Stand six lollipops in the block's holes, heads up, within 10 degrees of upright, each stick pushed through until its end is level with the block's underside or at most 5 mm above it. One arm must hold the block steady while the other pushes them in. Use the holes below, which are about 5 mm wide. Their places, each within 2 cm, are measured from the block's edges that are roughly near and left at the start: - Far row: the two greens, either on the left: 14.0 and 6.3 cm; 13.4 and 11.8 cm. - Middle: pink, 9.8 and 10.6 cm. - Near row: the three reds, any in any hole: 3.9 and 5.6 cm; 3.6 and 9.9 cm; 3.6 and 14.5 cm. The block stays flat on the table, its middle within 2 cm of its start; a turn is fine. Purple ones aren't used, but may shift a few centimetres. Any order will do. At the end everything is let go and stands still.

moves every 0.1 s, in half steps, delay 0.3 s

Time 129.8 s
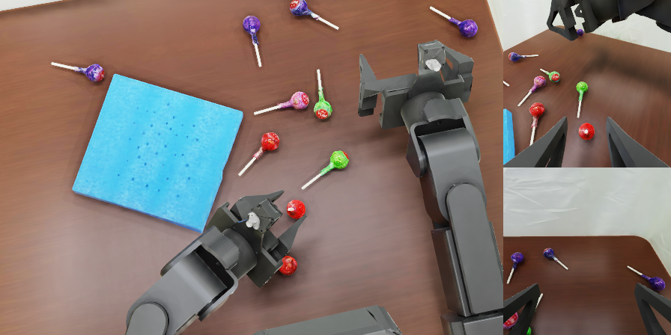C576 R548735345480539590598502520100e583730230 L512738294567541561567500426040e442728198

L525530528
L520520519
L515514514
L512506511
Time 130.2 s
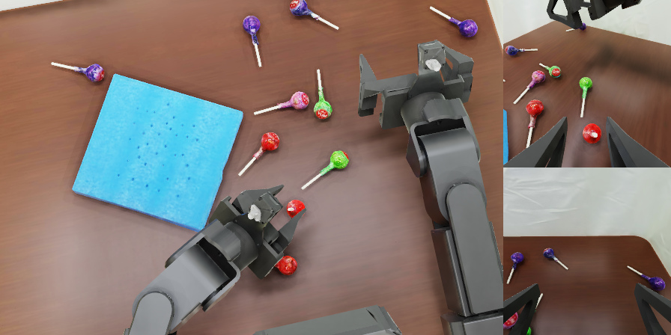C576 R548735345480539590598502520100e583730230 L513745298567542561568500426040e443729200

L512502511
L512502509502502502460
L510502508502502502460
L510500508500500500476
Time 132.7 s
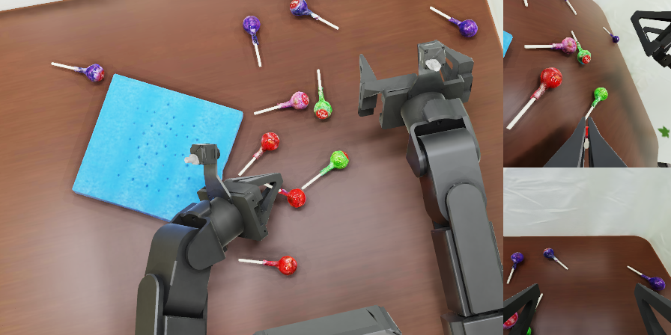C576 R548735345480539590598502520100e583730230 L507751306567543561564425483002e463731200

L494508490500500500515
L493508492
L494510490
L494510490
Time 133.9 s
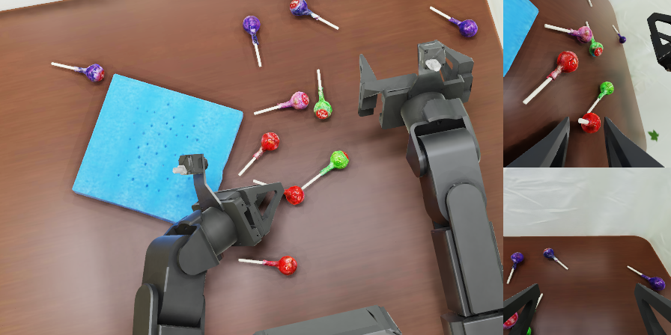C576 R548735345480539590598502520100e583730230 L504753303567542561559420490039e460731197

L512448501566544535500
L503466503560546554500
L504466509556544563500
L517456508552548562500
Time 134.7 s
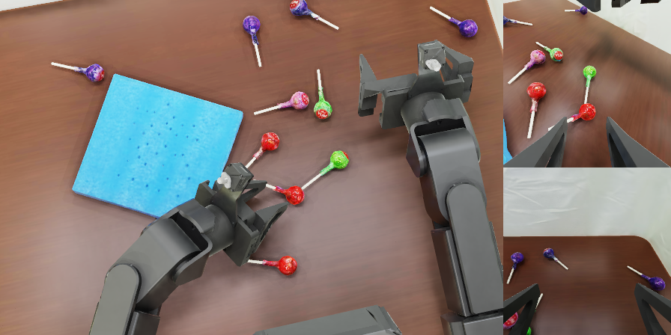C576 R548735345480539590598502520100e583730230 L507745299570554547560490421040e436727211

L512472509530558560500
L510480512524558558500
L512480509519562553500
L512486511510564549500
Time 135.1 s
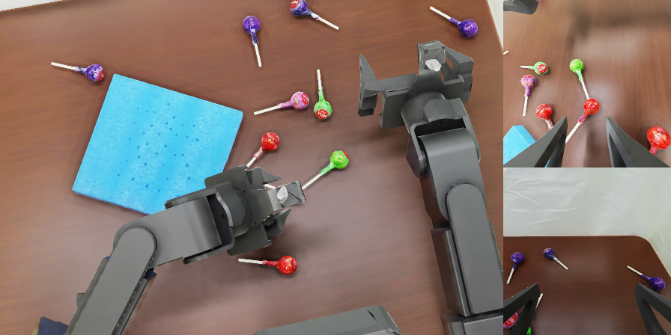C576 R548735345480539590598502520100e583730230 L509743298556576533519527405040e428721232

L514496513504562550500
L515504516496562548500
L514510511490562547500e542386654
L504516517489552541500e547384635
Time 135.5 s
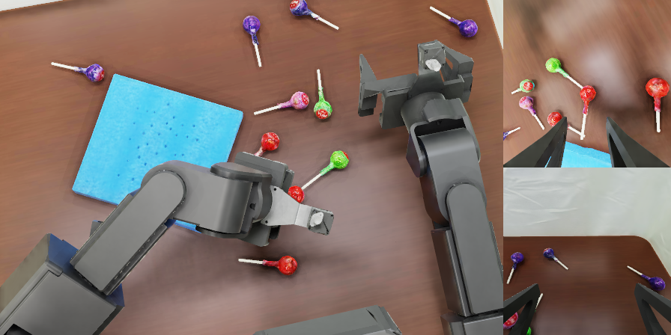C576 R548735345480539590598502520100e583730230 L509742297534593516462529412040e428709258

L496514518488546534500
L499512514489526520500
L507510508494514511500e532452542
L503502505497506505500e513464527
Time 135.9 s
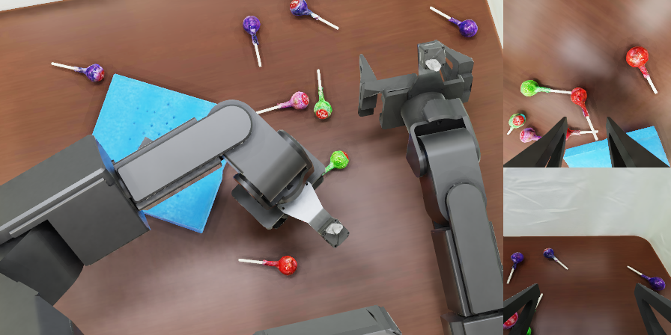C576 R548735345480539590598502520100e583730230 L510744298511599497425506434040e435691282

L495490522509504506500
L509488508
L511490506
L511490506
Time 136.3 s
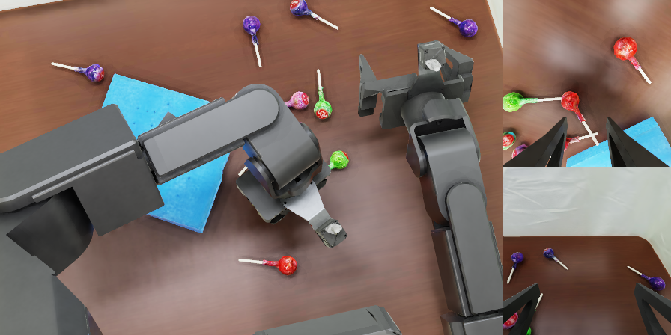C576 R548735345480539590598502520100e583730230 L509747298504600492421498439040e439685288

L511490504
L510492502
L506494501
L503496503
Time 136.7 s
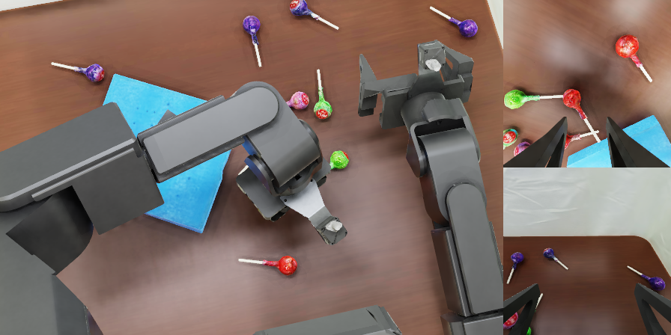C576 R548735345480539590598502520100e583730230 L510746298505600492421499438040e439685288

L502498502
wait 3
L502508502500498500500
L505516505500496500500
L511532504498486500500e510504502
L511548504496478501500e513508499
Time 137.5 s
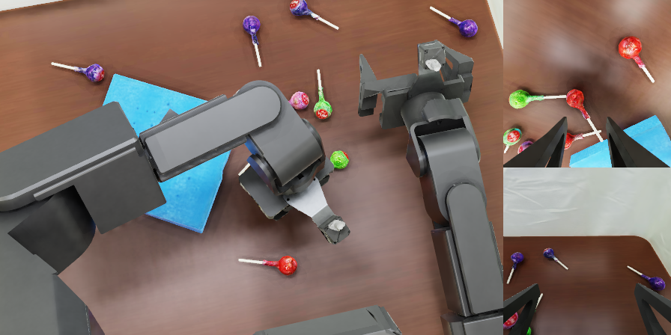C576 R548735345480539590598502520100e583730230 L511746299505600494421500438040e440685288

L500556502497482505500
L503556505497480503500
L506552491494482501500
L504544493494484501500
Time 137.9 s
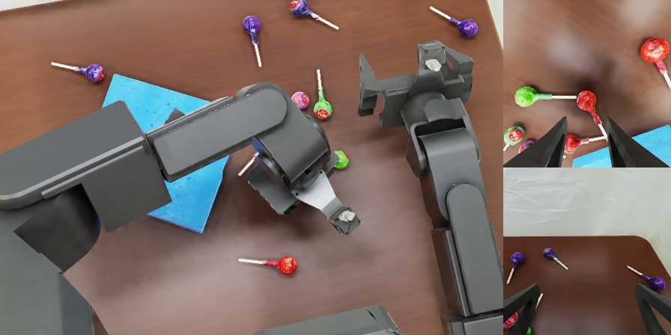C576 R548735345480539590598502520100e583730230 L513751303506600497428503430040e442686288

L499528496496488501500e505508497
L497522495496492501500e502502500
L493516492
L493512494
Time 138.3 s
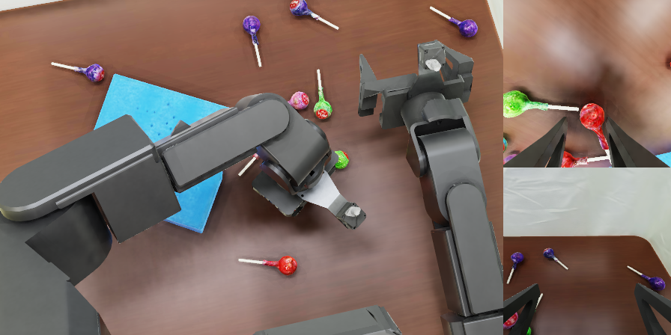C576 R548735345480539590598502520100e583730230 L515758303508600496437502423040e443690286

L493512494499500504460
L493512494497500503460
L495508497498500502476
L494508499500500502476
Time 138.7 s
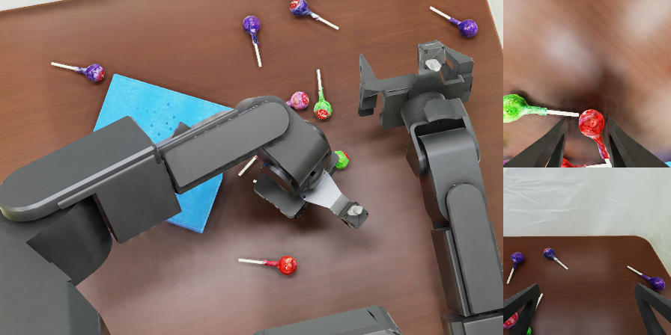C576 R548735345480539590598502520100e583730230 L515759302508600495437501423025e443690286

L494506499500500502476
L494506501
L494506499
L494506501
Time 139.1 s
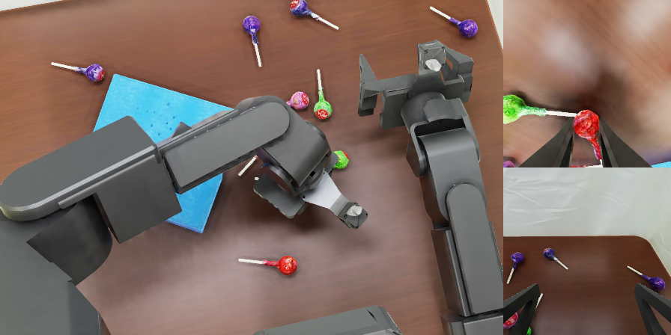C576 R548735345480539590598502520100e583730230 L515759302508600495437501423024e444690286

L494506499
L494506501
L494504499
L494504501
L494506499
L494506499
L494504499
L494504499
L496504499
L496504499
L494506499
L494490499
L492474498
R490494490498496500500 L484438497500498480490
R481488482496492501500 L470402506502496462490
R447482460491478504500 L452402512503488447490
R415486437485464505500 L459416508503486439490
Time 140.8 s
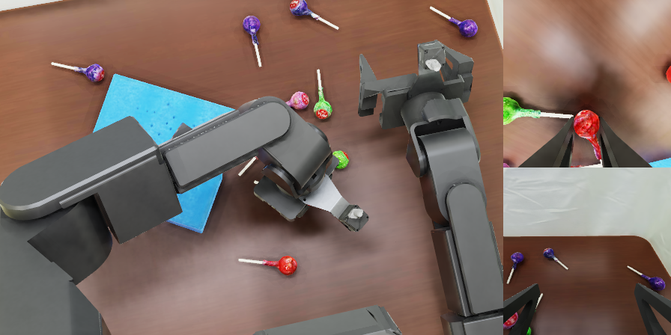C576 R548736345480540590598502521100e583730229 L515756299510599492437500422024e438690284

R403490428485458503485 L460434495497482438490
R409494431487460501485 L459452483492480441490
R406500433488464499478 L451454491490478443490
R403504430490466500486 L443452498490478443490
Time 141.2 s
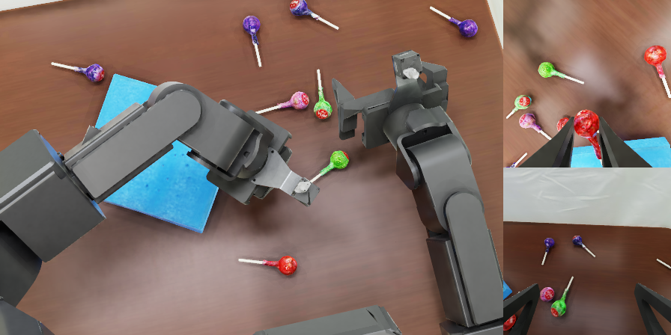C576 R533735334461549578591508540092e584730228 L505741302549587495451523416024e419690272

R397506429493466503479 L434458502488478444490
R395510426493466503486 L429466499483480447490
R393514426494466499478 L420476501480482449490
R393520428497466497486 L407486506480482453490
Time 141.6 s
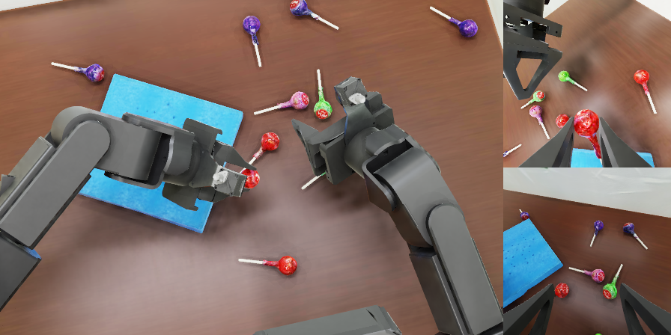C576 R515736321444555562579511561062e584730229 L495732301582557496475530408024e405694254

R394526432501466496478 L407500506483484457490
R396536434501464494485 L410512507488488463490
R409536446506462493493 L442524504492494472490
R425534461512464492500 L465540503497496485490
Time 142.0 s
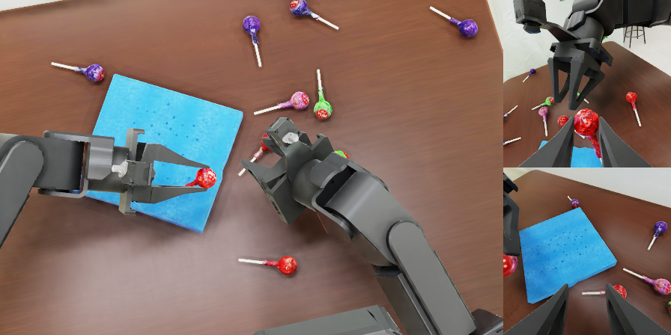C576 R494739307432557547562510578031e580731230 L480728301598522498493523403024e398693244

R457530480510474492500 L488534497498498491490
R481526492508484493500 L498528498
R500518500505494495500 L509516496
R504514499 L509508498
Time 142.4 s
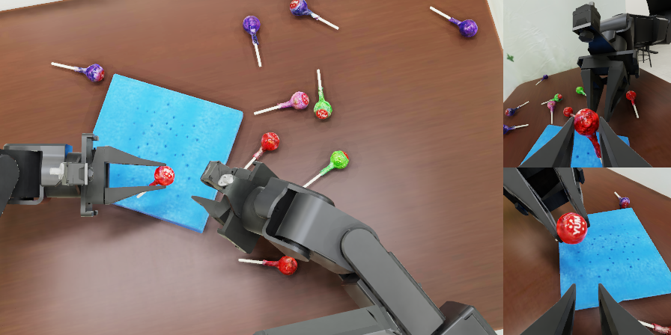C576 R479744298424556533542503591023e577731235 L470734302600508502500520402024e396692242

R500508498 L505504497
R500508498 L505502497
R500508498 L507500497
R500508498 L507498497
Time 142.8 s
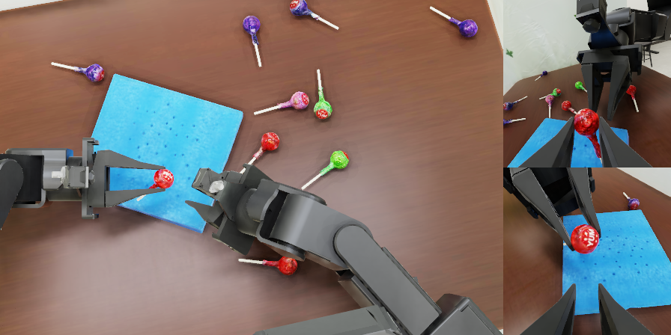C576 R479745298424556533540500592023e577731237 L471736302600508502500520402024e397693243

R500508500 L507496497
R502504500 L505496497
L505496497
L507496497
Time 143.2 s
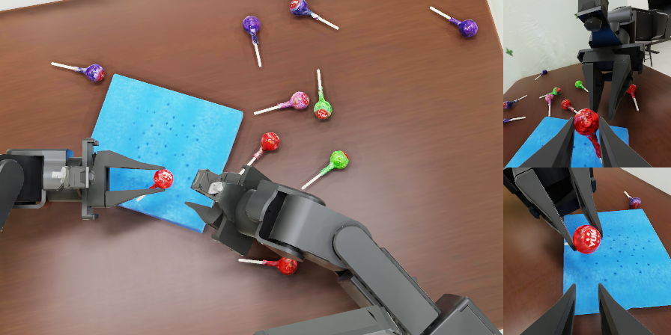C576 R479746298424557532539500592023e577731237 L471737302600508502500520402024e397693243

L504496499
L502496498
hold
hold
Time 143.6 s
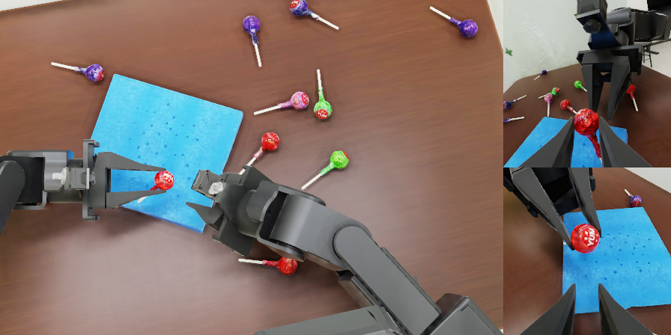C576 R479746298425557532539500592023e577731237 L471737301600507502500519402024e397693243

hold
hold
hold
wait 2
R500506500
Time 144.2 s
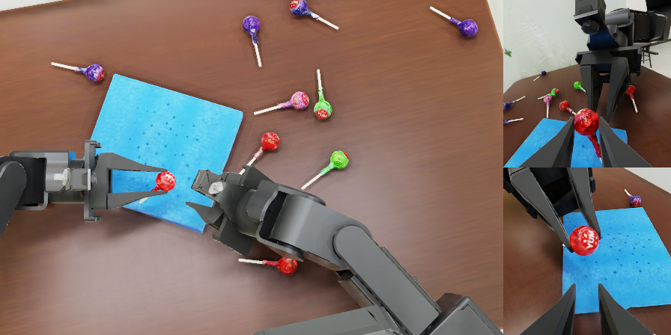C576 R479746298425557532539500592023e578731237 L471737301600507501500520402024e398693243

R502514500
R506528499
R511538496
R511544494
R508542493
R506536491
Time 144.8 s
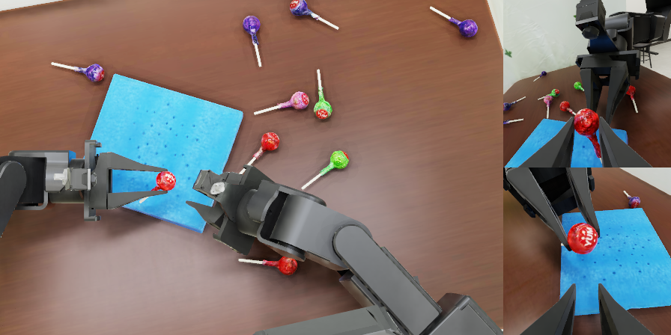C576 R479748299424556533539499592023e578731238 L471737301600507501500520402024e398693243

R504528491
R504524493
R504524491
R506526491
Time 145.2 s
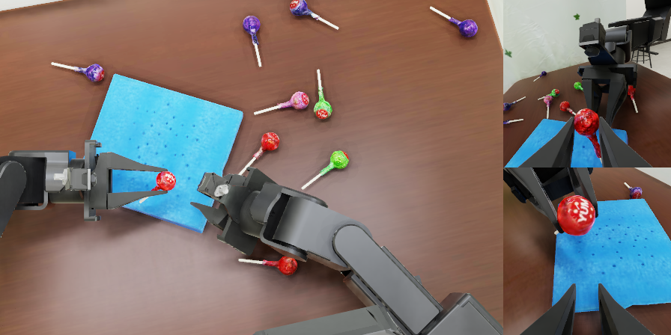C576 R480753299424556533539499592023e579731238 L471737301600507501500520402024e398693243

R508526490
R508522490
R506518489
R502512490
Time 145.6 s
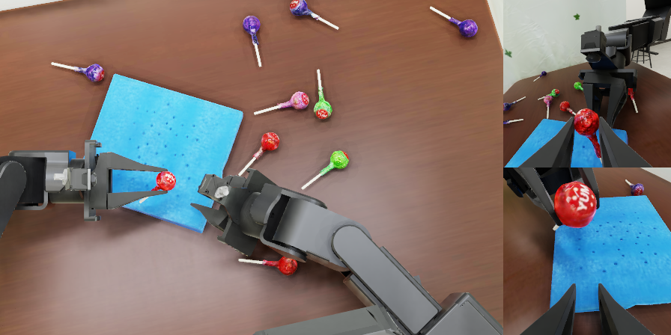C576 R480755299424556533539499592023e580731238 L471737301600507501500520402024e398693243

R502512490
R502512490
R502512490
R502510492
R501508494
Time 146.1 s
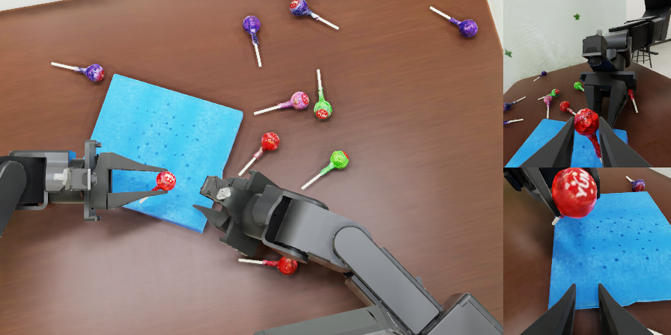C576 R480756299424556533539499592023e580731238 L471737301600507501500520402024e398693243

R501508494
R501508496
R501508496
R501508496
R501506496
R501506496
R501506496
R501506496
R501506496
R503506497
R503506497
R501506496
R500504498 L503500503
R500504500 L506500501
L509498504
L515496505
R502504500 L518494504
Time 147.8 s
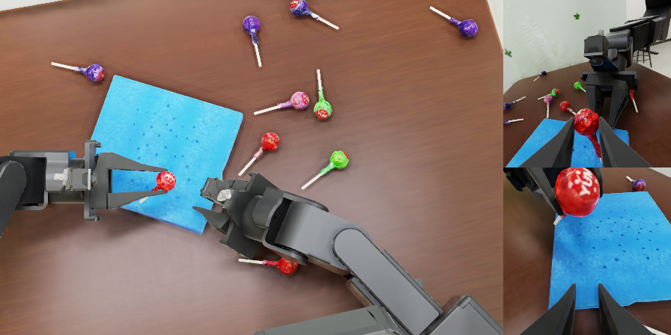C576 R480756298424556533539499592023e580731237 L471737301600507501500520402024e398693243

R502504500 L514494501
L510496502
L508504502
L506510501
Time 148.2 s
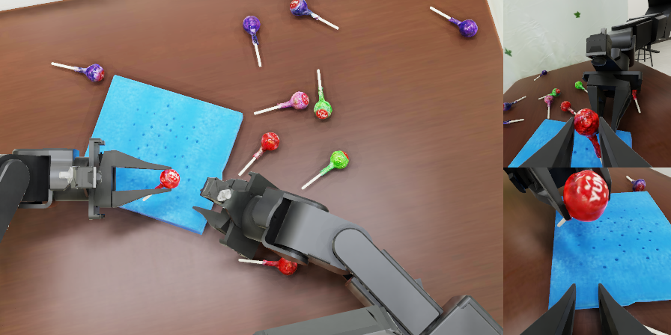C576 R480756298424556533539499592023e580731237 L473737302600508502500520402024e398694243

L504512501
L502514500
L500512500
L502512498
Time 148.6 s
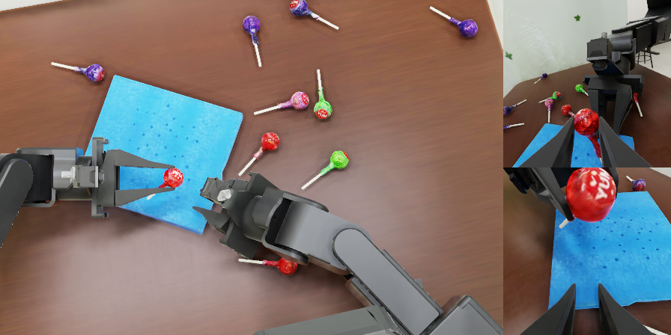C576 R480756298424556533539499592023e580731237 L474736302600506501500521402024e399694243

L502512498
L502510498
L500508498
L500504500
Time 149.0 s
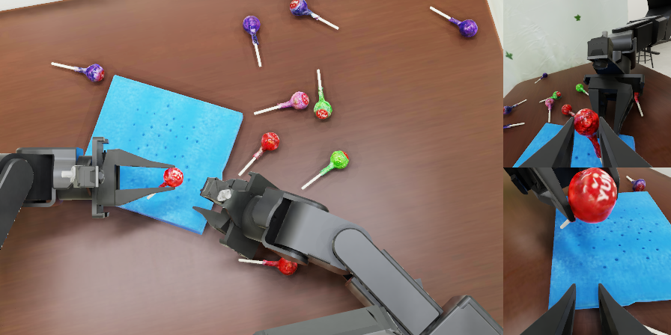C576 R480756298424556533539499592023e580731237 L474737302600506502500521402024e399694244

L500504500
hold
hold
hold
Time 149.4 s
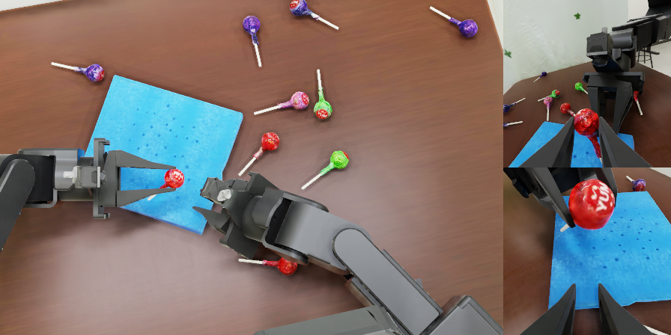C576 R480756298424556533539499592023e580731237 L474738302600507502500520402024e399695244

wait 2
L500506498
L503510497
L503514495
L504516493
L501510494
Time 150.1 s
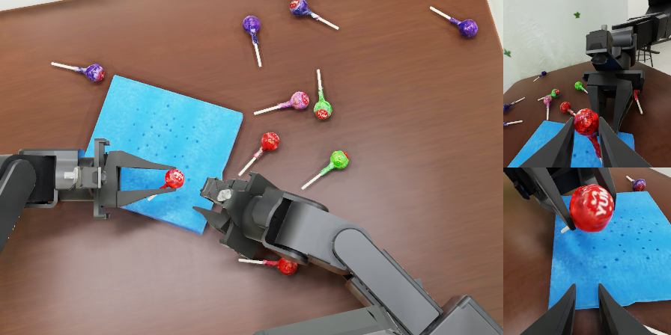C576 R480756298424556533539499592023e580731237 L474739302600507502500521402024e399695244

L500504498
hold
hold
hold
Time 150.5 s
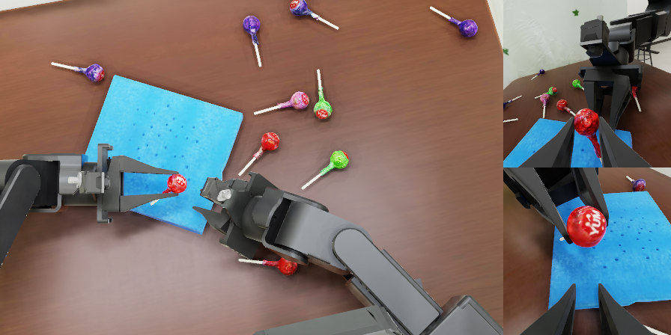C576 R480756298424556533539499592023e580731237 L475741301600507501500520402024e400696244

hold
hold
hold
R502504500
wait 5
L500490500
L500482500
L499476506
L500472508
L498478508
L498480508
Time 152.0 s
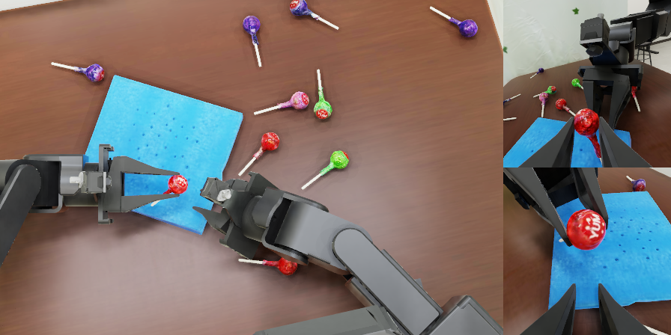C576 R480756298424556533539499592023e580731237 L475741301600508501499518402024e400696244

L496482507
L496482507
L496484507
L496484507
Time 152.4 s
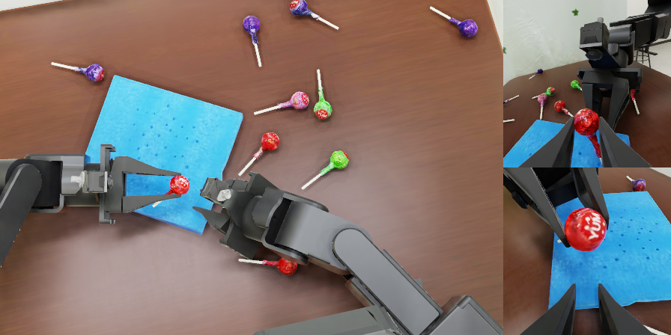C576 R480756298424556533539499592023e580731237 L476740301600507501500518402024e400696244

L497492505
L495504503
L496514499
L496522499
L496524499
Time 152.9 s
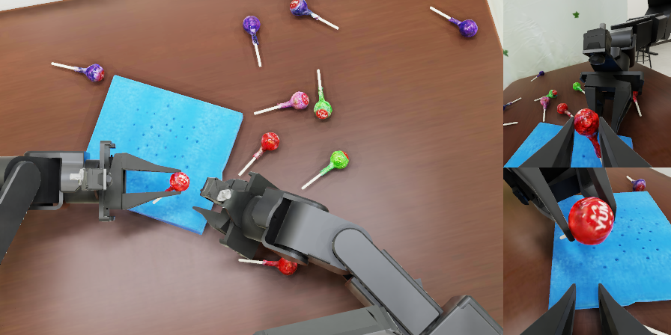C576 R480756298424556533539499592023e580731237 L476738301600505501500520402024e400695244

L497522497495500505490
L500514498
L502510500
L500510500
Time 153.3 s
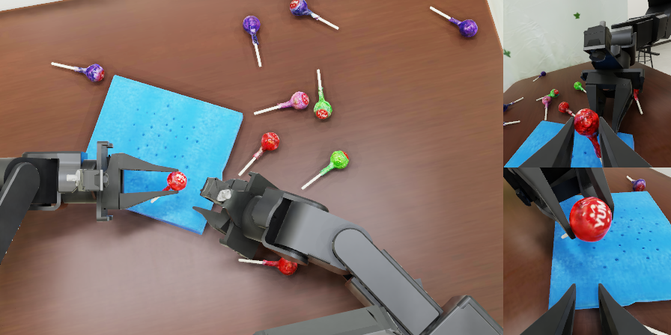C576 R480756298424556533539499592023e580731237 L475740302600506502500520402024e400695244

L502510498
L502508498
L502504498
hold
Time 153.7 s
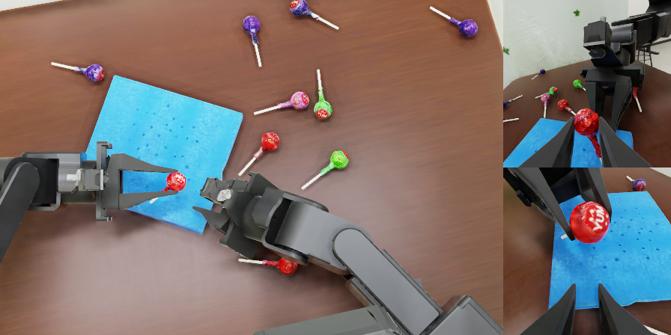C576 R480756298424556533539499592023e580731237 L474741302600507502500519402024e400695244

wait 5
L500492500
L500482500
L502476500
L504472501
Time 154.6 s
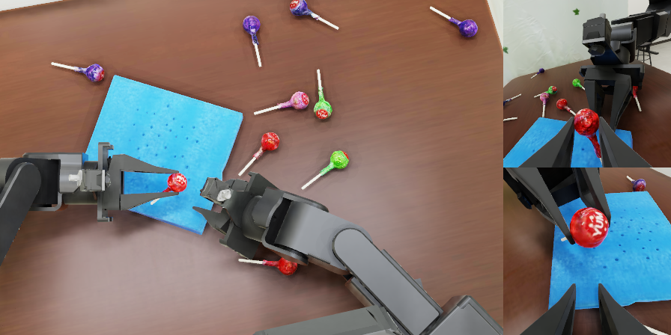C576 R480756298424556533539499592023e580731237 L475741301600508501500518402024e400695244

L502476502
L498482502
L495484503
L495484503
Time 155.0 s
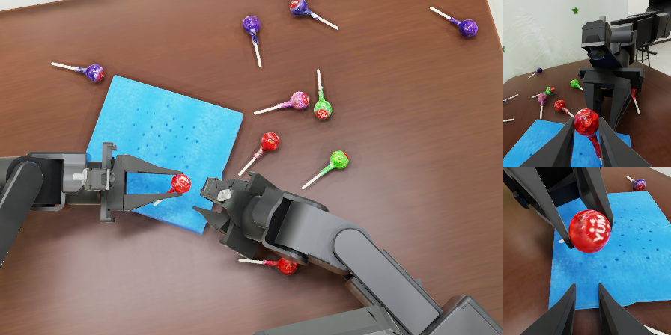C576 R480756298424556533539499592023e580731237 L476740301600508500499518402024e400695244

L495486503
L495486503
L496490501
L496494501
L498502500
